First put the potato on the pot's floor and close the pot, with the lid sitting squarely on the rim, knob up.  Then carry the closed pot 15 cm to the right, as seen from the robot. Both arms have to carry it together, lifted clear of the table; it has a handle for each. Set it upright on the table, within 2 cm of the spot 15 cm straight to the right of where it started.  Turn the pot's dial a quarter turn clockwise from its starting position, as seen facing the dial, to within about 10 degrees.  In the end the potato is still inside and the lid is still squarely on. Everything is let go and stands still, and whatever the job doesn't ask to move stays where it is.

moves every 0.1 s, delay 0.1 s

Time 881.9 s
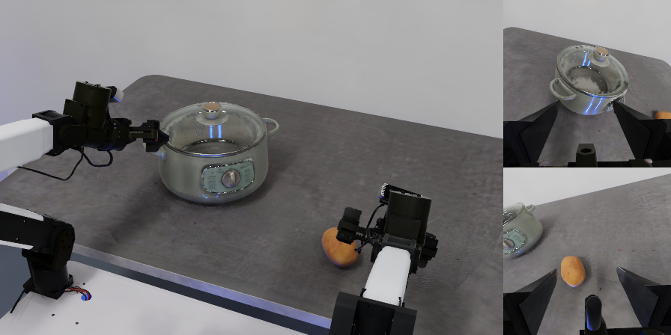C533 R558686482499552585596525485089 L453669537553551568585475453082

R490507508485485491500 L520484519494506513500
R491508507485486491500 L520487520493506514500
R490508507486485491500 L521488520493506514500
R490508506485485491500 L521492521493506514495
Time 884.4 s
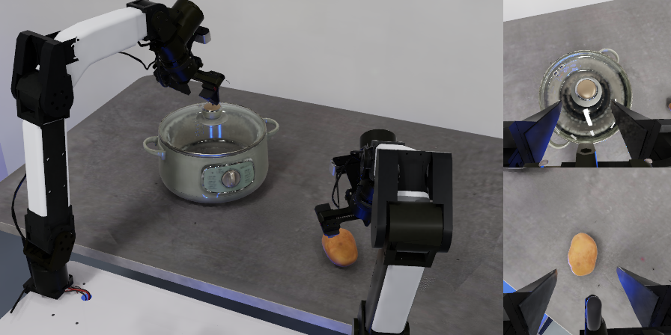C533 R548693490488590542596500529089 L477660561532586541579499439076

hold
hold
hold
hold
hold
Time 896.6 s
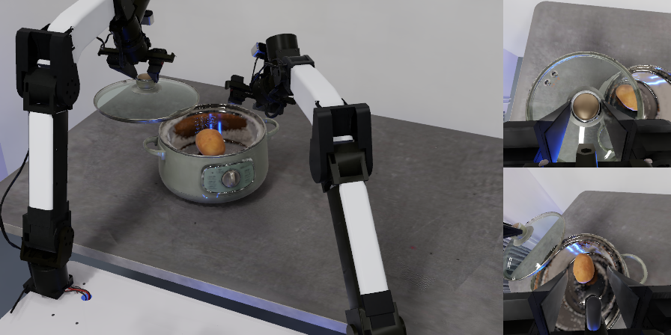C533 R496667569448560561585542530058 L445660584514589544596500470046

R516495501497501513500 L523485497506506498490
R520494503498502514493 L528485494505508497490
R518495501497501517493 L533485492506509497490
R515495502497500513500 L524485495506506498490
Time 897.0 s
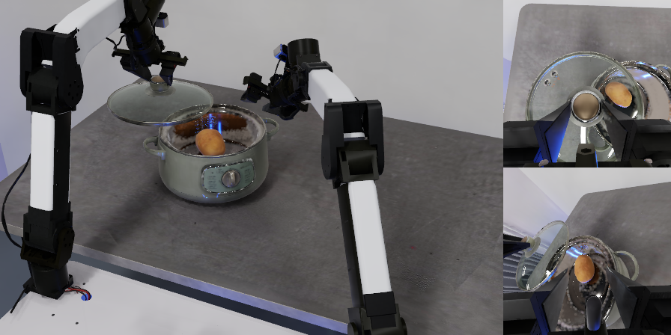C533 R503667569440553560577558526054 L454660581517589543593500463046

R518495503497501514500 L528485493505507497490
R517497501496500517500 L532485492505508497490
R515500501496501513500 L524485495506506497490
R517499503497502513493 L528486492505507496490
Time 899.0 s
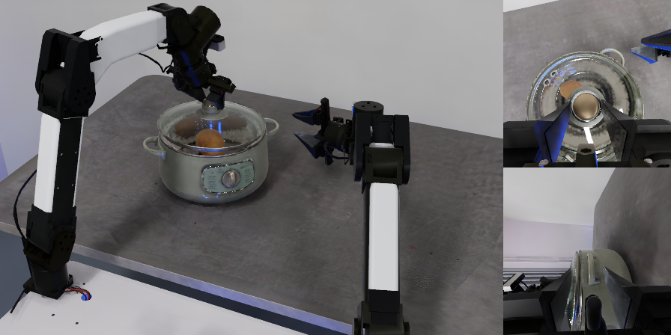C533 R526681573423508563512599502045 L482667566528589536579500439046

R500508499498500505500 L504484504505500496490
R501508499498500505500 L504484504505500496490
R500506499499499503500 L504484504505500496490
R500504498 L504484504505501496490
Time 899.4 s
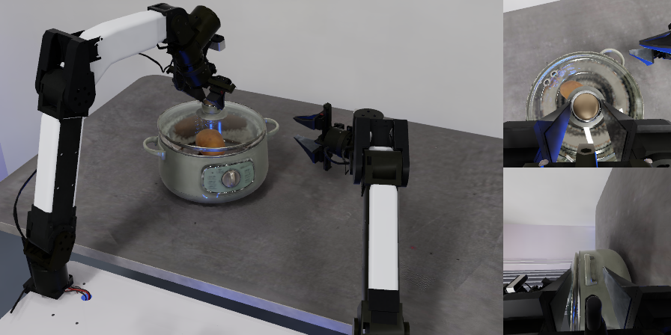C533 R526683573423504563506600501045 L482667566528589537579500439046

R500502498 L504484504505501496490
L504487503504500496490
L503490502503500497490
R499501499 L503490502503501497490
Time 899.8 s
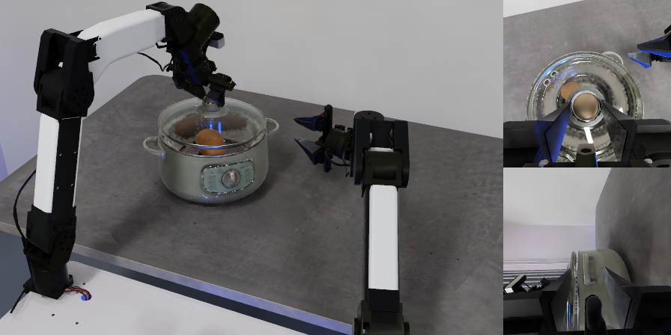C533 R526684573423503563505600501045 L483665567529588538579500439046

R499501499 L503490503503501497490
L503490503502501497490
L503490503503500497490
L503490502503500497490
L503490503503500497490
L503490502502501497490
L503490502503501497490
L503490502503500498490
L502495503503500498490
L503500503502501497490
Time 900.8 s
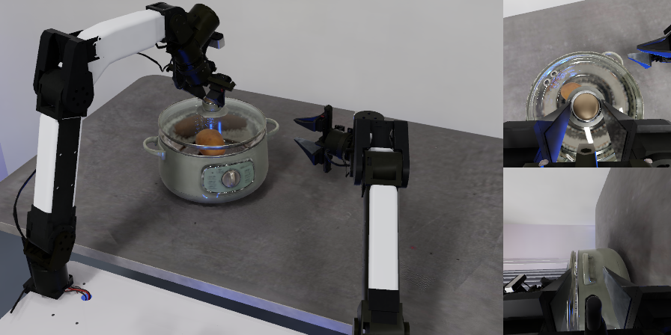C533 R526684573422504563505600500045 L483665567529588538579500439046

L503500503502501497490
L502498503503501497490
L502497502504500497490
L501497502503500497490
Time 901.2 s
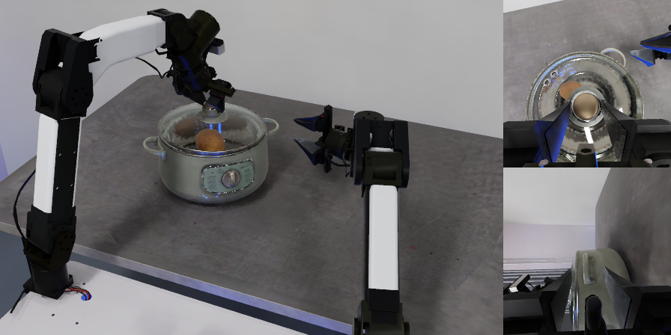C533 R526684573422504563505600500045 L482669566529588538579500439046

L500498501503501497490
L500500500502501498490
L500501500
hold
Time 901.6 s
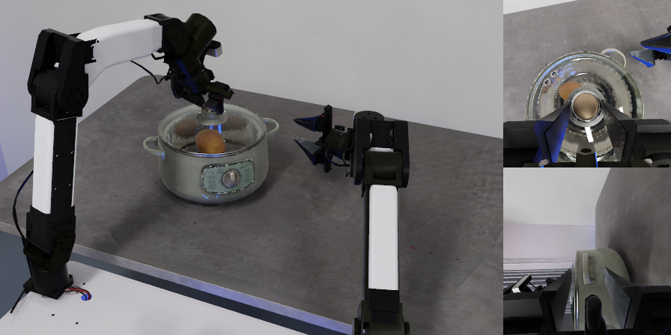C533 R526684573422504563505600500045 L482670566531587540580499439046

hold
hold
hold
L500499500500501500521
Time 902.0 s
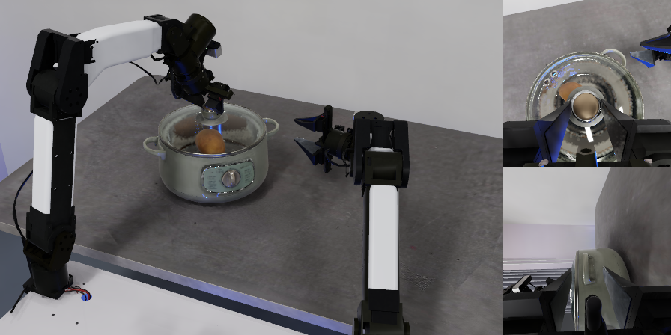C533 R526684573422504563505600500045 L482670567531586540580499439046

L500499500500501500521
L500499500500500500518
L500501498
L499502498
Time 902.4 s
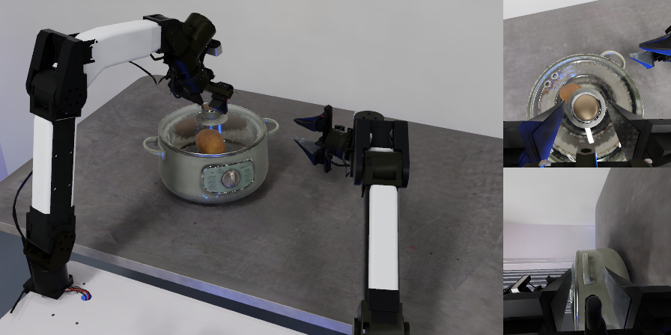C533 R526684573422504563505600500045 L482669567532585541579500439065

L499502498
L499502498
L492489490
L485475482
L479479480498494499500
L477492482496488497500
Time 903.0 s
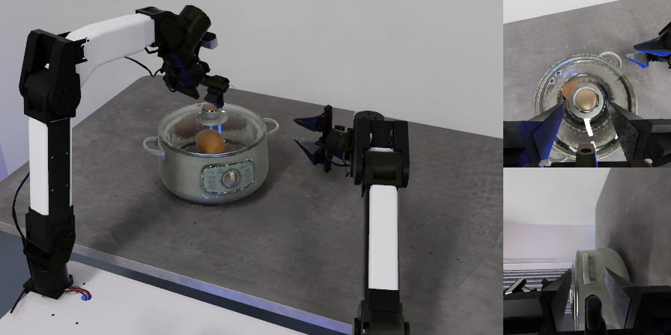C533 R526684573422504563505600500045 L480662564533584542579500439065

L476508485494482496493
L475512487494480494493
L475512488496479493491
L476511489496479493495
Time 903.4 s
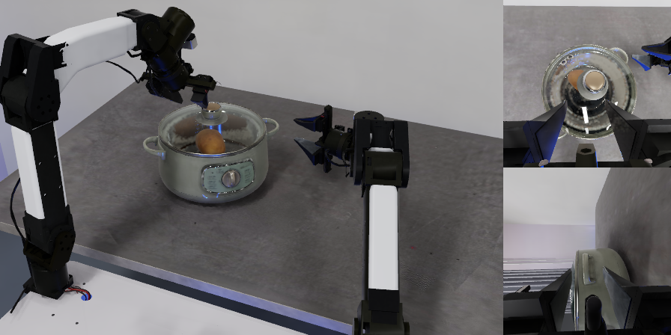C533 R526684573422504563505600500045 L471663558530584545589492456058

L476511490496479494493
L476512489496480494495
L475513489496480494493
L475512489496479493495
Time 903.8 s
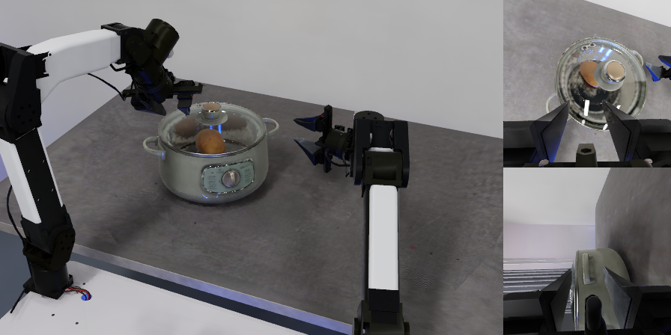C533 R526684573422504563505600500045 L463666554525583549596483479050

L475512489496479493493
L475512489496479493495
L484508493497486496500
L485508494497488497495
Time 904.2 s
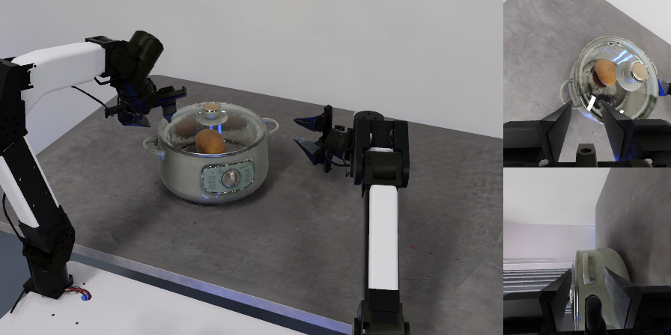C533 R526684573422504563505600500045 L454669551521583552596474503042

L484509493497488497500
L483509491497487497500
L489506494498491499500
L490506495498492499500
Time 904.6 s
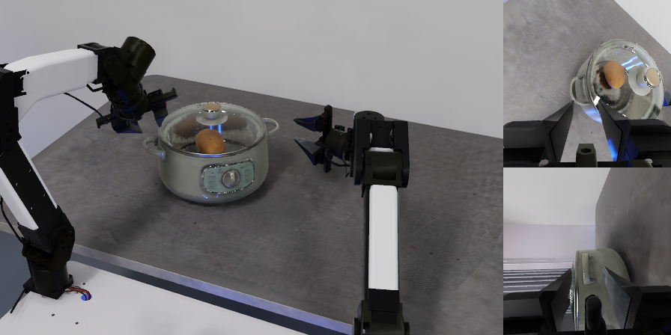C533 R526684573422504563505600500045 L450671549518583553594469516038

L490507495497493499500
L489507494497493499500
L490506494498493499500
L490506494498493499500
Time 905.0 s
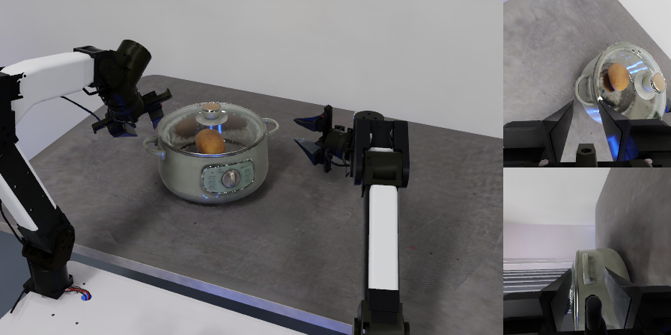C533 R526684573422504563505600500045 L448672548516583554592467522038

L490506495498493499500
L491505496497494500500
L494504497498496501500
L495504497498498501500
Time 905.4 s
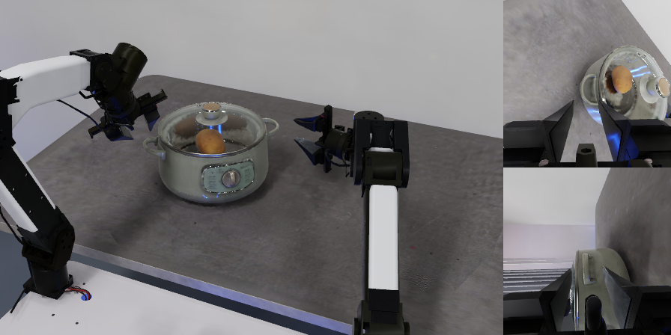C533 R526684573422504563505600500045 L445673547515583554589465529038

L496504497
L497504497
L498504497
L498504497
L498504497
L498504497
L498504497
L498503497
L498502498
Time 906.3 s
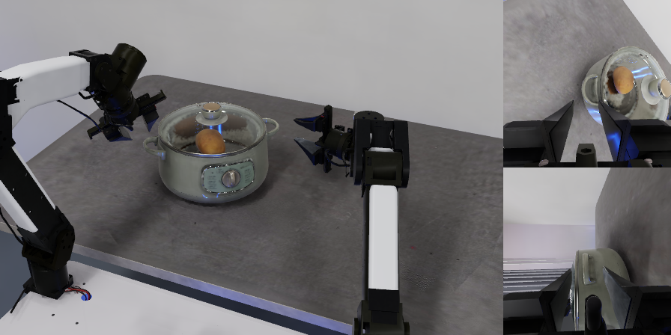C533 R526684573422504563505600500045 L445673547514583554589465530038

L498502499
L499501499
hold
hold
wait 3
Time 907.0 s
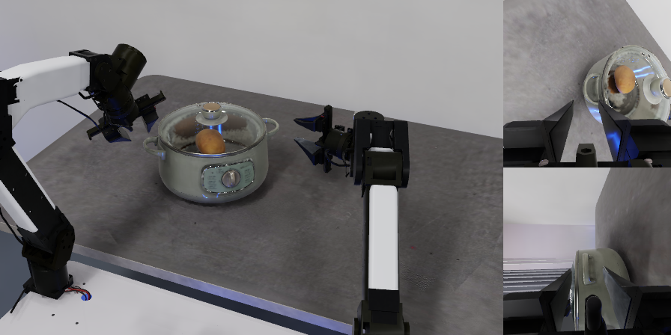C533 R526684573422504563505600500045 L444674547514583553589466531038

hold
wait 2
R489500505500500500494 L500511508500500500493
R480499510500500500494 L501520514500500500493
R479500509 L502520513
